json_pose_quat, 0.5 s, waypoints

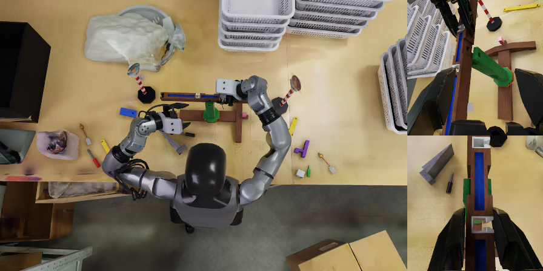R 332 -11 261, -4 65 -76, 100 4 -2, 24. L 246 95 301, 43 -77 -47, -83 -13 -55, 60. Camera -48 9 1340, 21 2 -98, 10 -100 0
{"right": {"position": [0.332, -0.011, 0.261], "rotation": [0.254, -0.653, -0.674, -0.234], "gripper": 0.024}, "left": {"position": [0.246, 0.095, 0.301], "rotation": [0.099, 0.555, -0.653, 0.506], "gripper": 0.060}}

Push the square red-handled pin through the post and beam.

{"right": {"position": [0.332, -0.008, 0.268], "rotation": [0.250, -0.645, -0.680, -0.245], "gripper": 0.000}, "left": {"position": [0.246, 0.096, 0.301], "rotation": [0.100, 0.556, -0.652, 0.506], "gripper": 0.061}}
